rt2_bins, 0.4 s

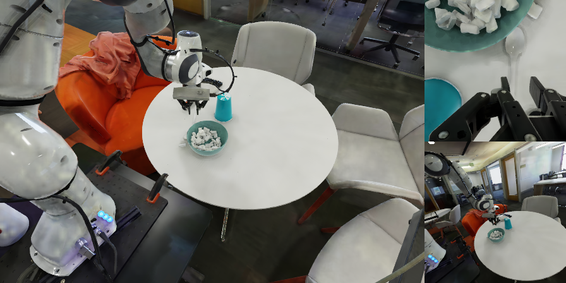R 559 -13 82, 0 1 -100, -41 91 1, 31. Camera -67 -420 756, 58 29 -76, 45 -89 0

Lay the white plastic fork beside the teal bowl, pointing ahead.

0 128 131 118 128 128 128 166
